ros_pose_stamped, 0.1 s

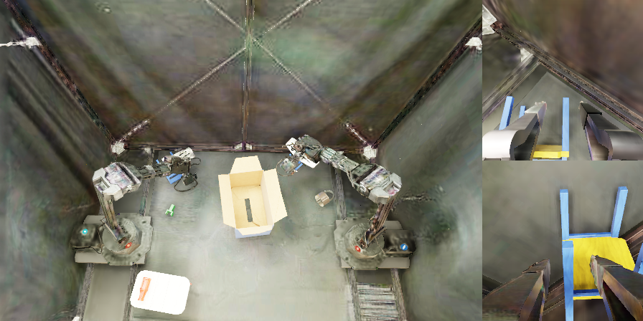R 351 -255 76, 15 -15 -98, 71 70 0, 28. L 369 328 60, 56 43 -71, 61 -79 0, 39. Camera -234 23 1239, 44 -1 -90, 2 -100 1
right_pose: {position: {x: 0.3507, y: -0.2549, z: 0.0758}, orientation: {x: 0.385, y: 0.917, z: -0.041, w: 0.097}}
right_gripper: {position: 0.0280}
left_pose: {position: {x: 0.3686, y: 0.3277, z: 0.0600}, orientation: {x: -0.876, y: -0.298, z: -0.359, w: 0.121}}
left_gripper: {position: 0.0394}

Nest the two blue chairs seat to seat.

right_pose: {position: {x: 0.3506, y: -0.2548, z: 0.0758}, orientation: {x: 0.384, y: 0.917, z: -0.041, w: 0.098}}
right_gripper: {position: 0.0000}
left_pose: {position: {x: 0.3687, y: 0.3269, z: 0.0600}, orientation: {x: -0.876, y: -0.296, z: -0.362, w: 0.119}}
left_gripper: {position: 0.0000}
